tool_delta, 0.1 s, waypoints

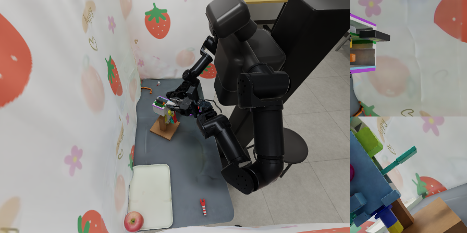R -32 821 612, -48 1 -88, 52 81 -27, 43. L -24 689 555, -86 25 44, 45 0 89, 34. Camera 956, 0 83 56, 100 0 0

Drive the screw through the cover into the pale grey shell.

R499500499502500442501 L499500500500500501466
